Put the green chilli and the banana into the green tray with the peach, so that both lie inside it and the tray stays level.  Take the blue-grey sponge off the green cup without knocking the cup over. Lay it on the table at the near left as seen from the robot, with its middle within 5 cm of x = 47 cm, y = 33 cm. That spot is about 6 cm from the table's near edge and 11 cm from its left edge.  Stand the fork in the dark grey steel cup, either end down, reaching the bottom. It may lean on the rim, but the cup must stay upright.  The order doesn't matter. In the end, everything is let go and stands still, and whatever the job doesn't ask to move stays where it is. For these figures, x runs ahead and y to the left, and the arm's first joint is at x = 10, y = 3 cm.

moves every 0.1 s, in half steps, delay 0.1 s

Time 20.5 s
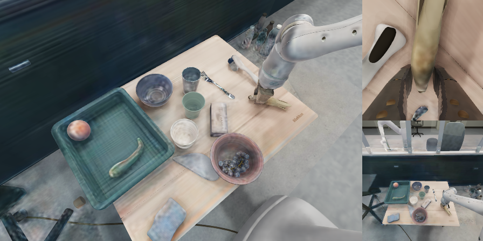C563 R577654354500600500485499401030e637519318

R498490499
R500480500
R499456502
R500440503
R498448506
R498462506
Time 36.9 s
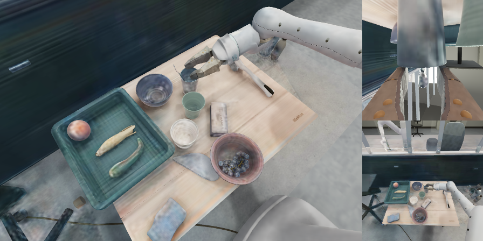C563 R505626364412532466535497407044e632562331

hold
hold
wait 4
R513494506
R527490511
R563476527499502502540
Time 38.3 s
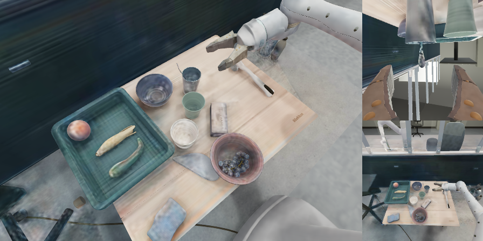C563 R527617372412533465536497407089e643558328

R523488510
R509496505
hold
hold
hold
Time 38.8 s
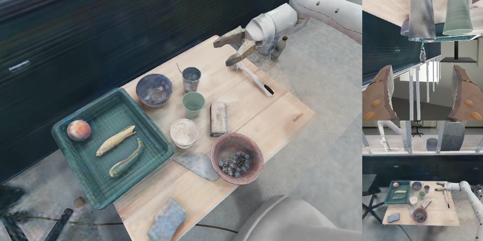C563 R532615374412533466535497406089e646557327

hold
hold
hold
hold
hold
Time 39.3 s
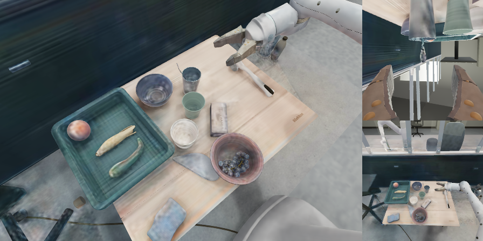C563 R532615374412532466535498406089e646557327

hold
hold
hold
hold
hold
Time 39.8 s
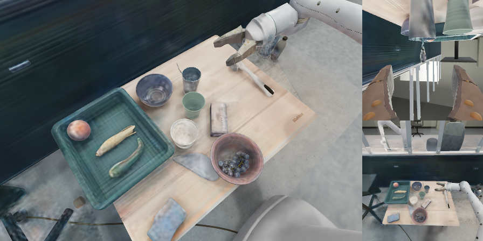C563 R532615374412532466535498406089e646557327

done
